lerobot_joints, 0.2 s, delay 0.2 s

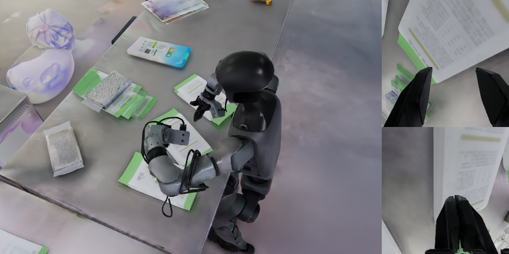R joints -37 -69 35 -40 -25 -6 58, 211 -66 75, 23 49 -84, 36 76 54, 0. L joints -87 69 -80 -7 7 -28 -46, 270 57 78, 12 -50 -86, -24 82 -52, 46. Camera -53 554 950, 25 -53 -81, -91 -42 0
{"right_j1.pos": -37.4, "right_j2.pos": -68.8, "right_j3.pos": 35.2, "right_j4.pos": -40.1, "right_j5.pos": -25.3, "right_j6.pos": -6.2, "right_j7.pos": 58.0, "right_grip.pos": 0, "left_j1.pos": -86.5, "left_j2.pos": 69.2, "left_j3.pos": -79.8, "left_j4.pos": -6.7, "left_j5.pos": 6.9, "left_j6.pos": -28.4, "left_j7.pos": -45.8, "left_grip.pos": 57}

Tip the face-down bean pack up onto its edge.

{"right_j1.pos": -36.6, "right_j2.pos": -69.4, "right_j3.pos": 35.3, "right_j4.pos": -39.9, "right_j5.pos": -25.4, "right_j6.pos": -6.7, "right_j7.pos": 57.6, "right_grip.pos": 0, "left_j1.pos": -87.1, "left_j2.pos": 68.7, "left_j3.pos": -79.2, "left_j4.pos": -7.1, "left_j5.pos": 6.8, "left_j6.pos": -28.5, "left_j7.pos": -45.9, "left_grip.pos": 56}
